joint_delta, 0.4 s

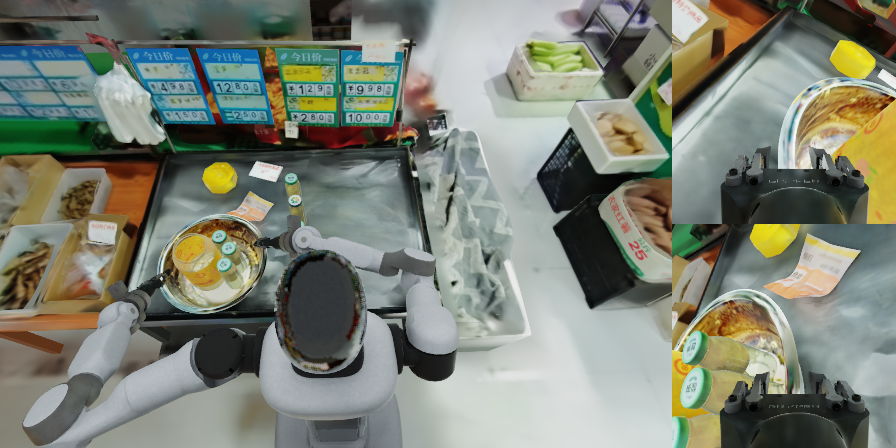R joints -17 83 -48 82 114 -17 40, 489 267 104, 34 66 -67, 24 -75 -61, 47. L joints 147 -26 -75 -92 -98 10 10, 385 618 99, 78 0 -63, 28 -90 34, 47. Camera -177 -28 1324, 52 0 -85, -3 -100 -2

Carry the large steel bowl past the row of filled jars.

R506496505510509495514501 L508491477494504518499501
